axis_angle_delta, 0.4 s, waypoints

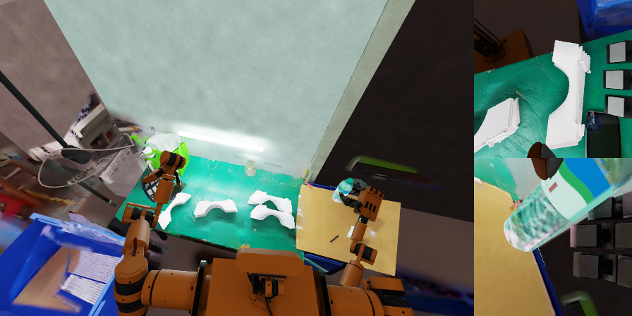R 580 -519 211, 49 51 -71, -52 82 24, 42, tips -129 -50 135, -160 -116 131, -113 -124 127, -92 -151 115. L 540 499 165, -36 -68 -65, -64 68 -36, 90, tips -131 49 137, -183 151 123, -157 179 122, -130 204 110. Camera -74 73 1258, 63 4 -78, 8 -100 1

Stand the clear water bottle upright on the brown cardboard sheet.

right position: 0.2 -5.5 -4.9; rotation: -0.10 -0.09 -0.99 3.7; gripper: 4.1; thumb: 0.0 0.0 0.0; index: 0.0 0.0 0.0; middle: 0.0 0.0 0.0
left position: 0.5 0.5 -2.8; rotation: 0.39 0.80 -0.46 0.6; gripper: 8.9; thumb: 0.0 0.0 0.0
